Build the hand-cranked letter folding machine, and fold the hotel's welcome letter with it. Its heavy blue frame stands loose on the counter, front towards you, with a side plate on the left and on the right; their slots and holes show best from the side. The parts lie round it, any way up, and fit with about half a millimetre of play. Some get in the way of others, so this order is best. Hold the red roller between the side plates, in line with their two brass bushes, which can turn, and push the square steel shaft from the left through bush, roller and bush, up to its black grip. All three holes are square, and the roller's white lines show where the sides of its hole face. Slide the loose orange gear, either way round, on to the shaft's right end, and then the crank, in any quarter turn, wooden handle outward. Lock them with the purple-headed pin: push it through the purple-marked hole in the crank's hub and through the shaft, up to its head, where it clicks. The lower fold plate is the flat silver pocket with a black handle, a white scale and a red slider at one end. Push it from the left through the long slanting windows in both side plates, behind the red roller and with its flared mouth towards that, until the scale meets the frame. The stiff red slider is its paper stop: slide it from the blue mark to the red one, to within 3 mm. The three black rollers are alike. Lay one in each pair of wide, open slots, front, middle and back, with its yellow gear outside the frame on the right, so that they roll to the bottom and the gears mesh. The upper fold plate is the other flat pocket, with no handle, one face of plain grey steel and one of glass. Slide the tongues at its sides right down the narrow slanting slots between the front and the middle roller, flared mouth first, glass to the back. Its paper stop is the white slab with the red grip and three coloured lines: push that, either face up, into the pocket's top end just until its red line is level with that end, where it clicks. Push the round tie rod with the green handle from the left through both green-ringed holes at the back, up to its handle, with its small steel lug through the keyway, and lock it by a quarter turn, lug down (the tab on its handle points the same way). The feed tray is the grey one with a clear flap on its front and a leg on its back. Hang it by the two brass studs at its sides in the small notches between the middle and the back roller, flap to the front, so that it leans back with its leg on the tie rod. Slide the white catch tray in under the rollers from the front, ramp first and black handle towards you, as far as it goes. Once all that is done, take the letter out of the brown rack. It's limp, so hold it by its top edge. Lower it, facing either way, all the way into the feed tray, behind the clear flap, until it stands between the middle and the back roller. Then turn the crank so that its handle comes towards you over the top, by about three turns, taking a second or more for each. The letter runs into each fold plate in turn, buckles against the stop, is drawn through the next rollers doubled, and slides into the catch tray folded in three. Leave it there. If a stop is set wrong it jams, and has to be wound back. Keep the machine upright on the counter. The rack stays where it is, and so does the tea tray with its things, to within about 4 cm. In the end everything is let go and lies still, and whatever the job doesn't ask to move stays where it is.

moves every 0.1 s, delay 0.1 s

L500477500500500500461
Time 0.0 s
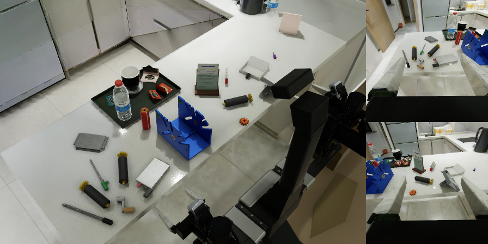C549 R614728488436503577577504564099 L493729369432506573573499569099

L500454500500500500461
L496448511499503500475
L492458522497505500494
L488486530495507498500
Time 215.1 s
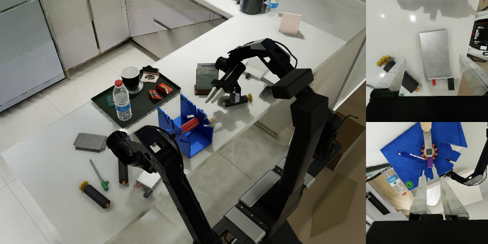C549 R527758501436530429556454431023 L469766429526586544581505441095

L492500489497497500500
L493499492497497500500
L494499493498498501500
L494499494499498501500
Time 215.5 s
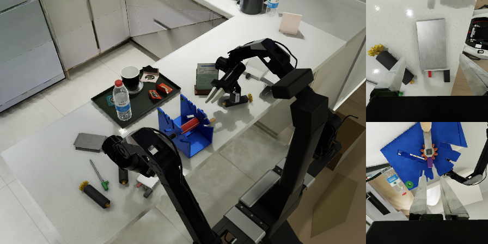C549 R527758501436530429556454431023 L467767425526587541583502444095

L495499494498498500500
L495500493498498500500
L496500495
L496499498
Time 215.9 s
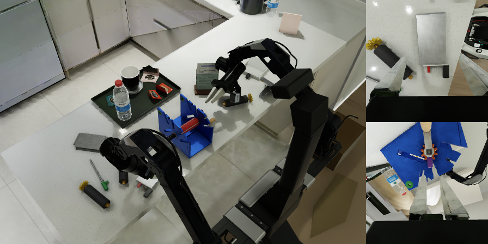C549 R527758501436530429556454431023 L465767423525588540584500446095

L498499500
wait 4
L502514504
L505527507
L509532506
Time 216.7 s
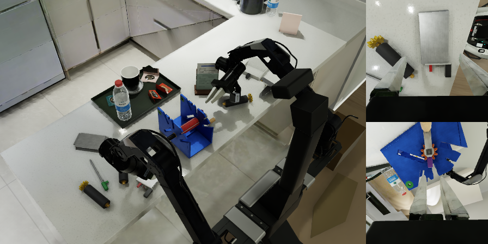C549 R527758501436530429556454431023 L464768423523588541585503447095

L511529504497501498500
L508523504
L506518505
L505515504
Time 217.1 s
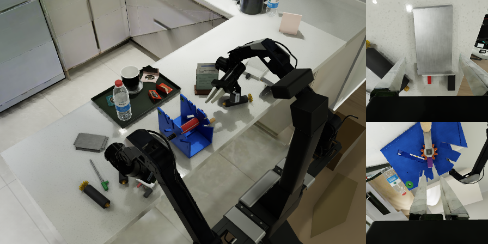C549 R527758501436530429556454431023 L466778425524589539584501446095

L505511502
L504509502
L504508503
L505509503
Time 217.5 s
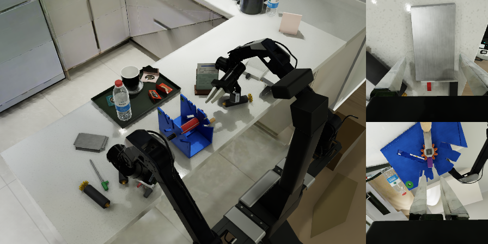C549 R527758501436530429556454431023 L467782427524589539584501446095

L505510503
L505509503
L504507502
L503504501
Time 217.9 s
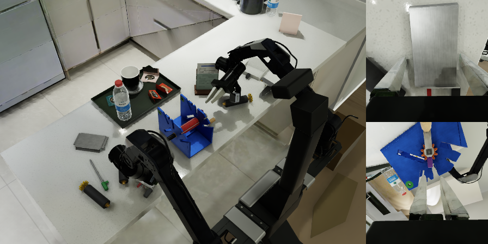C549 R527758501436530429556454431023 L468784427524589539584501446095

L502503500
L502502500
L502502500
L502502500
L502502500
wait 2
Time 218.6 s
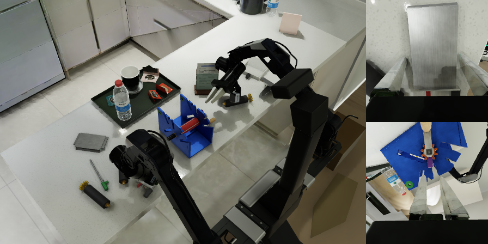C549 R527758501436530429556454431023 L468785428525589539584500446095

hold
hold
L500500501500500500464
L500500501500500500464
L500500500500500500479
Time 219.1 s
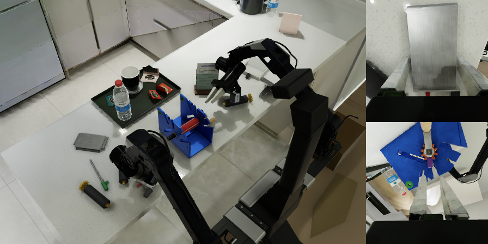C549 R527758501436530429556454431023 L469785428525589539584500446077

L500499500500500500487
L500499500500500500487
L500499500500500500487
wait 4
R504493498504498504511 L500485500501500501490
R508486496507496508511 L501470500502501501490
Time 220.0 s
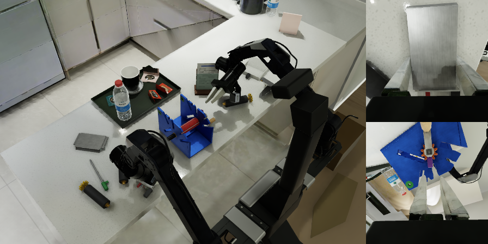C549 R527758501436530429557456431025 L469785427525589538584500446073

R511482496507496508506 L501459502504501501490
R508489498504498504500 L499470505504501502490
R507489495506497506500 L503474505509504505490
R509486491510494510500 L510474503514508506490
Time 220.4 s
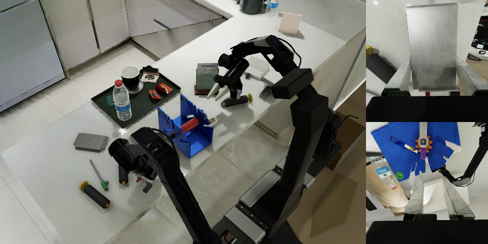C549 R530752500437530429565470430033 L469774427523588540584503445073

R506486487511493512500 L515472502517509507490
R501489486512493512500 L514474502518508508490
R496495483512493512500 L514477501518509508490
R493498480512492513500 L515478500517509508490
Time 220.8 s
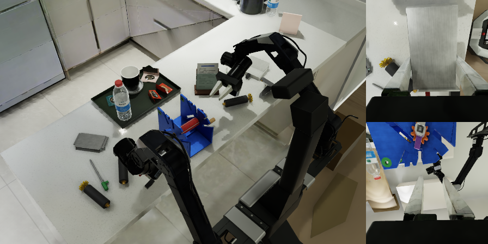C549 R531747496437531428574494433033 L474765428521580556576523439073

R492499480512492513500 L514478500517509508490
R492500481512493512500 L514477501517509508490
R492499481513493513500 L514477501517508508490
R493498480513492514500 L514477501517509508490
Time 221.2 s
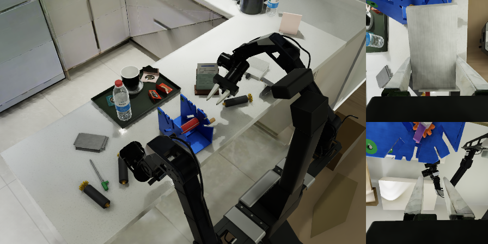C549 R528747490439532428579519442033 L479758428520568570564544438073

R493498480513492513500 L514477501518509508490
R492499481512493512500 L514478500517509508490
R492499481512492513500 L508486500511506505490
R493499480513492514500 L503493500504502502490
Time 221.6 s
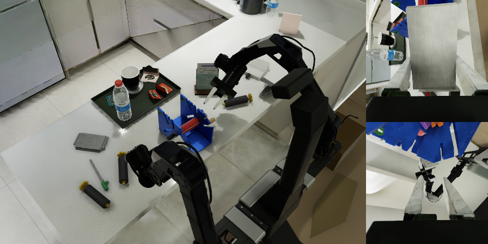C549 R525746483440533427578544456033 L485751428523555580552563442073

R492499481513493513500 L500496501
R493498480513493513500 L499497501
R492498480513492513500 L499496501
R492499481512492513500 L499496501
